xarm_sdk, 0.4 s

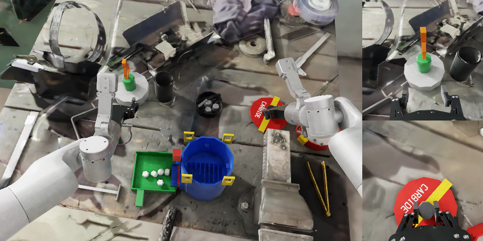R 682 -102 35, 50 24 -83, 43 -90 0, 26. L 600 325 103, 86 9 -50, 10 -99 0, 58. Camera 169 87 879, 46 7 -89, 16 -99 0
right.set_servo_cartesian([682.2, -102.0, 35.5, -179.8, -34.0, 25.5])
right.set_gripper_position(312)
left.set_servo_cartesian([600.2, 324.9, 103.5, -179.8, -59.7, 5.8])
left.set_gripper_position(697)

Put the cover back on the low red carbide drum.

right.set_servo_cartesian([673.8, -145.9, 95.3, -179.8, -35.0, 25.4])
right.set_gripper_position(0)
left.set_servo_cartesian([600.2, 325.0, 103.5, -179.7, -59.7, 5.6])
left.set_gripper_position(696)
